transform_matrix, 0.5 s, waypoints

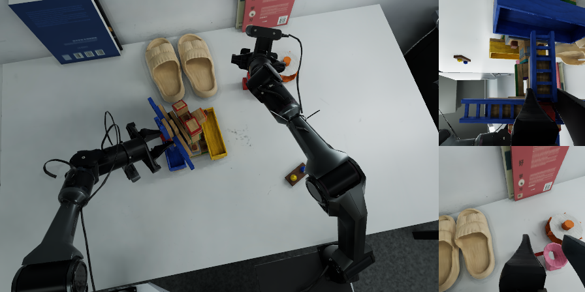R 581 -190 192, 71 -20 -67, -32 -94 -6, 47. L 397 102 155, 34 -80 -50, 93 36 6, 31. Camera 118 13 930, 29 -6 -96, -19 -98 0
right matrix: 0.622 -0.322 0.714 0.581 -0.259 -0.945 -0.200 -0.190 0.739 -0.061 -0.671 0.192; gripper: 0.047
left matrix: -0.139 0.930 0.341 0.397 0.485 0.364 -0.795 0.102 -0.864 0.055 -0.501 0.155; gripper: 0.031

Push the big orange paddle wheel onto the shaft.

right matrix: 0.588 -0.527 0.613 0.606 -0.378 -0.849 -0.368 -0.293 0.715 -0.015 -0.699 0.118; gripper: 0.048
left matrix: -0.138 0.930 0.341 0.397 0.485 0.364 -0.795 0.102 -0.864 0.055 -0.501 0.155; gripper: 0.017
